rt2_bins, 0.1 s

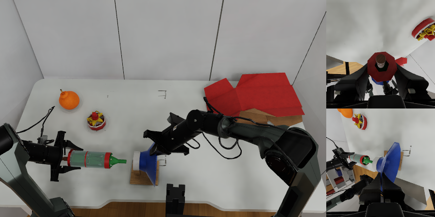R 229 48 158, 1 60 -80, -2 -80 -60, 2. L 234 314 90, 25 -66 -71, 93 -4 36, 56. Camera -235 9 980, 62 1 -79, 2 -100 0

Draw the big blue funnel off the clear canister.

0 128 129 133 128 128 128 255 128 133 127 127 131 138 217
